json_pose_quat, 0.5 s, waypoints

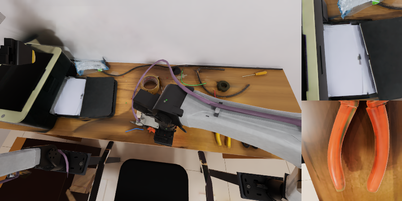R 162 -16 75, -1 0 -100, 99 -13 -1, 77. L 277 443 319, 48 1 -87, -2 -100 -3, 94. Camera 54 4 559, 42 10 -90, 11 -99 -6
{"right": {"position": [0.162, -0.016, 0.075], "rotation": [0.001, -0.751, -0.660, 0.004], "gripper": 0.077}, "left": {"position": [0.277, 0.443, 0.319], "rotation": [0.009, -0.968, 0.015, -0.250], "gripper": 0.094}}

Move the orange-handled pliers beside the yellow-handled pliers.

{"right": {"position": [0.169, -0.006, 0.004], "rotation": [0.002, -0.762, -0.648, 0.005], "gripper": 0.078}}
